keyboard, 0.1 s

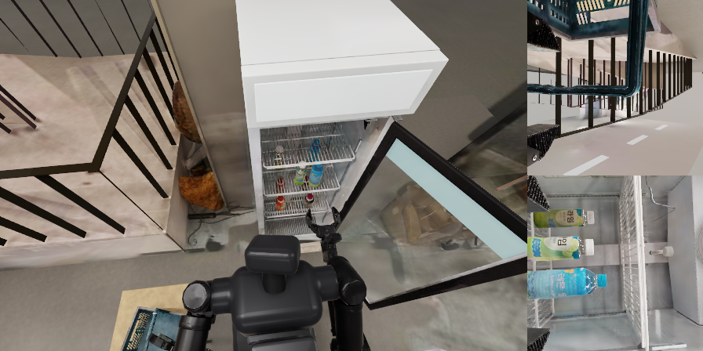R 254 1028 527, -9 -19 98, 99 4 9, 82. L -490 1181 -11, -93 1 38, -1 -100 0, 41. Camera 1444, -2 83 56, 100 2 0

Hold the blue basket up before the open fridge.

L> a8 w3 x6
